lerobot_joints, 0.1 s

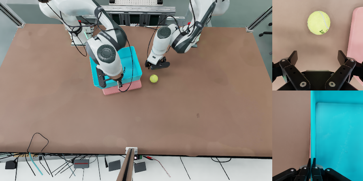R joints 40 33 -3 -79 4 107 110, 530 -85 221, -11 -2 -99, -96 -27 12, 5. L joints -10 10 -34 -134 8 141 -62, 366 165 124, -1 0 -100, 21 -98 -1, 88. Camera 839 30 935, -32 0 -95, -2 100 0
{"right_j1.pos": 40.2, "right_j2.pos": 32.7, "right_j3.pos": -2.8, "right_j4.pos": -79.2, "right_j5.pos": 4.4, "right_j6.pos": 106.7, "right_j7.pos": 110.4, "right_grip.pos": 6, "left_j1.pos": -9.6, "left_j2.pos": 9.5, "left_j3.pos": -34.1, "left_j4.pos": -133.9, "left_j5.pos": 7.9, "left_j6.pos": 141.3, "left_j7.pos": -62.3, "left_grip.pos": 100}

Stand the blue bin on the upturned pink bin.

{"right_j1.pos": 40.7, "right_j2.pos": 33.0, "right_j3.pos": -3.2, "right_j4.pos": -77.5, "right_j5.pos": 4.3, "right_j6.pos": 104.9, "right_j7.pos": 112.8, "right_grip.pos": 0, "left_j1.pos": -9.6, "left_j2.pos": 9.5, "left_j3.pos": -34.1, "left_j4.pos": -134.0, "left_j5.pos": 7.9, "left_j6.pos": 141.3, "left_j7.pos": -62.3, "left_grip.pos": 100}
